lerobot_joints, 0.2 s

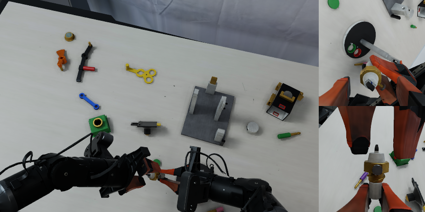R joints 24 96 -36 -84 -53 19, 228 -4 148, 8 89 -46, 94 8 32, 13. L joints -30 73 -42 -46 31 -45, 214 36 185, 30 -64 -71, 55 -49 68, 52. Camera 68 -32 895, 41 10 -91, 25 -97 0
{"right_j1.pos": 23.7, "right_j2.pos": 95.7, "right_j3.pos": -36.5, "right_j4.pos": -83.9, "right_j5.pos": -53.3, "right_j6.pos": 18.9, "right_grip.pos": 13, "left_j1.pos": -30.0, "left_j2.pos": 73.0, "left_j3.pos": -42.1, "left_j4.pos": -46.5, "left_j5.pos": 30.5, "left_j6.pos": -45.1, "left_grip.pos": 52}

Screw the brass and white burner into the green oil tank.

{"right_j1.pos": 23.7, "right_j2.pos": 95.7, "right_j3.pos": -36.5, "right_j4.pos": -83.9, "right_j5.pos": -53.3, "right_j6.pos": 18.9, "right_grip.pos": 10, "left_j1.pos": -30.9, "left_j2.pos": 75.5, "left_j3.pos": -41.9, "left_j4.pos": -48.3, "left_j5.pos": 28.6, "left_j6.pos": -43.5, "left_grip.pos": 53}
